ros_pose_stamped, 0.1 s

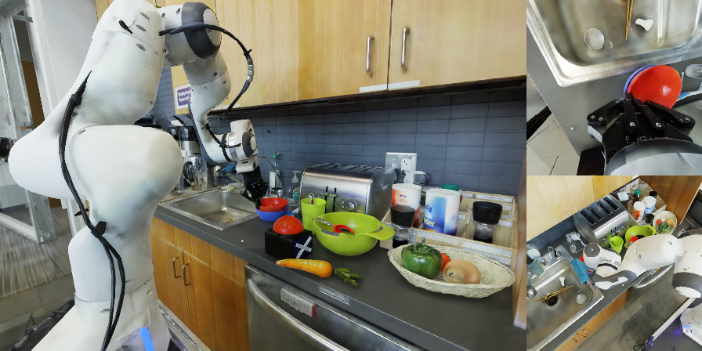R 599 247 66, 19 -4 -98, 95 -23 19, 5. Camera -118 -438 382, 73 66 -19, 67 -74 -4
pose: {position: {x: 0.5987, y: 0.2468, z: 0.0659}, orientation: {x: 0.781, y: 0.617, z: 0.062, w: 0.072}}
gripper: {position: 0.0047}

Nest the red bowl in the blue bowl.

pose: {position: {x: 0.5964, y: 0.2459, z: 0.0670}, orientation: {x: 0.782, y: 0.617, z: 0.062, w: 0.072}}
gripper: {position: 0.0020}
